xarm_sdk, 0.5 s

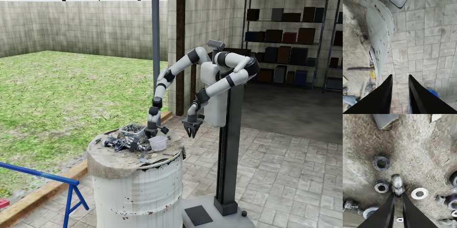R 445 33 13, 7 -6 -100, 61 79 0, 10. L 277 294 131, 0 1 -100, -59 81 1, 21. Camera 896 1711 823, -31 -89 -34, -94 33 0
right.set_servo_cartesian([444.7, 33.5, 12.9, -179.8, 5.1, 142.4])
right.set_gripper_position(95)
left.set_servo_cartesian([277.0, 294.1, 130.9, 179.6, 0.3, -143.7])
left.set_gripper_position(198)

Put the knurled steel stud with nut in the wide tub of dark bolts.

right.set_servo_cartesian([451.5, 14.5, 85.9, -179.8, 4.0, 144.2])
right.set_gripper_position(0)
left.set_servo_cartesian([277.1, 294.2, 131.0, 179.6, 0.3, -143.7])
left.set_gripper_position(197)
